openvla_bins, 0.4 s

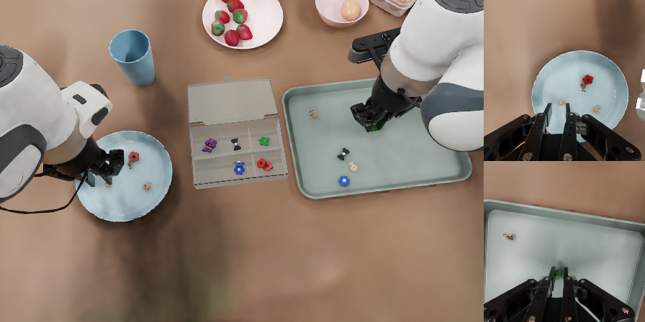R 264 -75 795, 1 36 93, 96 -26 9, 17. L -266 32 743, 1 38 93, 99 -13 4, 28. Camera 750, -1 -36 -93

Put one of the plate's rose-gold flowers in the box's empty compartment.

75 124 110 128 131 136 0 128 130 132 128 128 128 83
